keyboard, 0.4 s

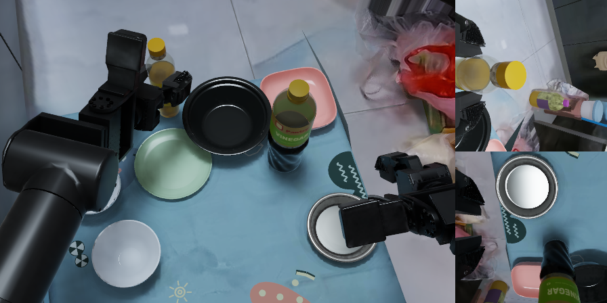R 242 790 309, -9 88 46, -20 -47 86, 28. L -109 798 519, 23 57 79, 96 0 -28, 41. Camera 921, 0 91 42, 100 0 0

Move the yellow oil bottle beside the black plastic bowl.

R> d2 f1 L> x41
